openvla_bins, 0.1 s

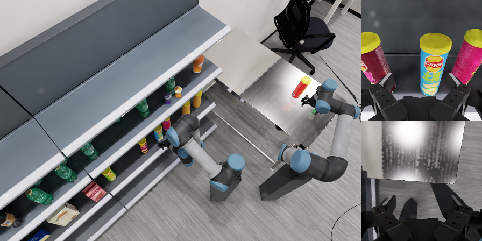R 858 -75 1729, 2 45 89, 75 58 -31, 85. L -148 140 2044, -60 -33 73, 72 -62 31, 85. Camera 2080, 0 -46 -89

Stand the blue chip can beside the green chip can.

128 128 128 128 128 128 255 132 125 129 128 128 128 254
